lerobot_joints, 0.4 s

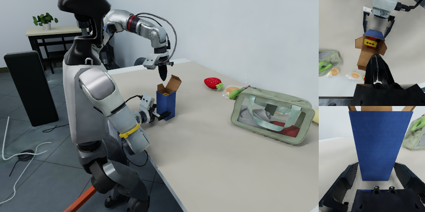R joints -32 -27 82 -6 29 -15 -67, 278 8 43, 97 25 -5, 25 -97 1, 81. L joints -135 45 -115 4 -35 -10 -65, 290 24 184, 9 -6 -99, -47 88 -10, 0. Camera -60 -638 483, 38 77 -50, 90 -45 0
{"right_j1.pos": -31.5, "right_j2.pos": -26.8, "right_j3.pos": 81.5, "right_j4.pos": -6.2, "right_j5.pos": 28.6, "right_j6.pos": -14.6, "right_j7.pos": -66.5, "right_grip.pos": 98, "left_j1.pos": -134.8, "left_j2.pos": 44.8, "left_j3.pos": -114.9, "left_j4.pos": 3.9, "left_j5.pos": -35.3, "left_j6.pos": -10.2, "left_j7.pos": -64.9, "left_grip.pos": 0}

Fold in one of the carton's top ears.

{"right_j1.pos": -31.5, "right_j2.pos": -26.8, "right_j3.pos": 81.5, "right_j4.pos": -6.2, "right_j5.pos": 28.6, "right_j6.pos": -14.6, "right_j7.pos": -66.5, "right_grip.pos": 97, "left_j1.pos": -135.4, "left_j2.pos": 40.0, "left_j3.pos": -113.6, "left_j4.pos": 7.6, "left_j5.pos": -42.1, "left_j6.pos": -4.6, "left_j7.pos": -69.0, "left_grip.pos": 0}
